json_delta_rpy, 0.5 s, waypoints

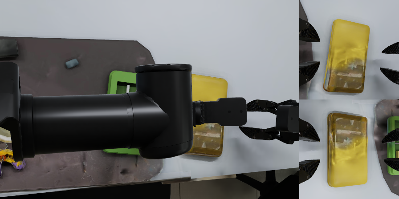R 270 -270 62, 4 37 -93, 99 -10 0, 36. L 289 -91 68, 2 -38 -93, -100 -3 -1, 39. Camera 284 191 858, 4 -27 -96, 0 -96 27

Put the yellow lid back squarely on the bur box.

{"right": {"position": {"x": 0.0, "y": 0.1, "z": 0.0}, "rotation": {"roll": 0.0, "pitch": 0.0, "yaw": 0.1}, "grip": 0.35}, "left": {"position": {"x": -0.2, "y": -9.1, "z": -6.0}, "rotation": {"roll": 0.6, "pitch": 0.8, "yaw": -7.9}, "grip": 0.38}}
